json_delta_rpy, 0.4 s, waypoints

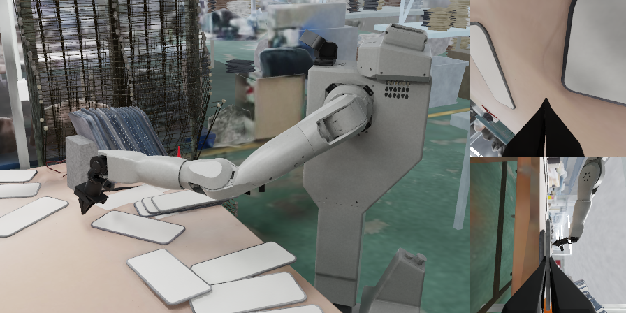R 451 -66 25, 25 97 -2, 3 2 100, 5. L 865 349 57, 42 4 -91, -90 13 -41, 0. Base. Head 25 57. Camera -168 1829 895, 29 -89 -34, -95 -31 0

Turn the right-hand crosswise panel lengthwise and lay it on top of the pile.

{"right": {"position": {"x": 0.7, "y": -0.7, "z": 0.6}, "rotation": {"roll": -0.2, "pitch": 0.0, "yaw": 0.2}, "grip": 0.00}, "left": {"position": {"x": 5.4, "y": -0.1, "z": -12.1}, "rotation": {"roll": -0.1, "pitch": -0.5, "yaw": 0.2}}}
